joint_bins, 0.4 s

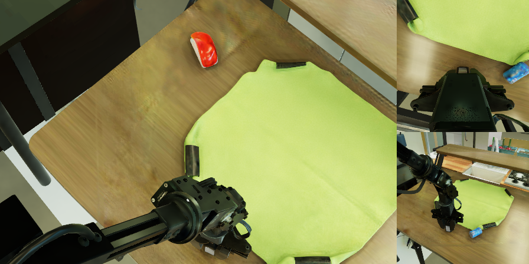R joints -2 3 44 0 40 -24, 234 -15 28, 0 0 -100, 37 -93 0, 21. Camera 93 -144 790, 28 31 -91, 74 -67 0

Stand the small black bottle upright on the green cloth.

128 108 122 128 154 128 0
